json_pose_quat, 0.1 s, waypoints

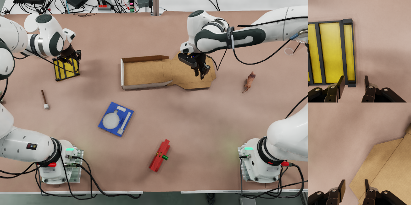R 412 -238 107, -41 -19 -89, 70 56 -44, 40. L 527 512 76, -2 2 -100, 26 -96 -3, 40. Camera -91 14 1037, 34 1 -94, 0 -100 -1
{"right": {"position": [0.412, -0.238, 0.107], "rotation": [0.143, -0.431, -0.872, 0.182], "gripper": 0.040}, "left": {"position": [0.527, 0.512, 0.076], "rotation": [0.013, -0.991, -0.134, 0.008], "gripper": 0.040}}

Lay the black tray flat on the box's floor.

{"right": {"position": [0.422, -0.298, 0.107], "rotation": [0.139, -0.379, -0.889, 0.217]}, "left": {"position": [0.532, 0.547, 0.071], "rotation": [-0.002, -0.991, -0.137, 0.000]}}
